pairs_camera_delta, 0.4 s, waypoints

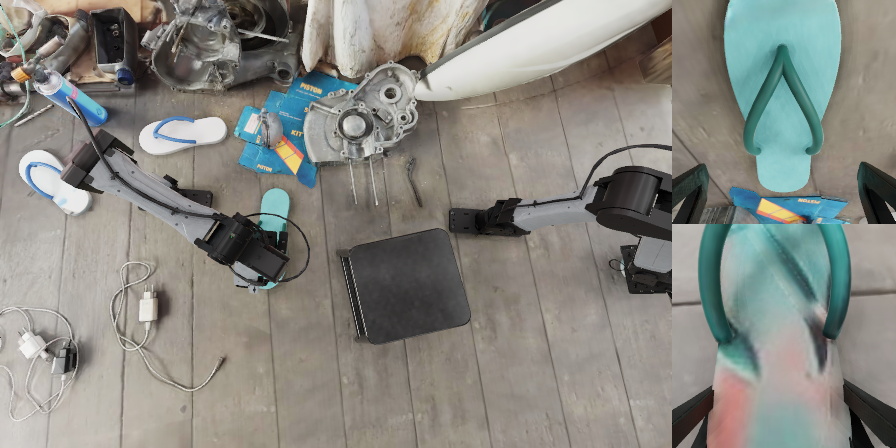R 808 115 850, 66 4 75, 8 99 -13, 75. L -182 48 785, 2 5 100, -99 -10 2, 97. Camera 890, 0 -19 -98

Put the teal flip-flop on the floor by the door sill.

R: position x=-4 y=+3 z=+18 rotation rx=+0.4 ry=-0.5 rz=-1.0 grip=-40 | L: position x=+0 y=+0 z=+38 rotation rx=+1.5 ry=-0.7 rz=+1.5 grip=+1
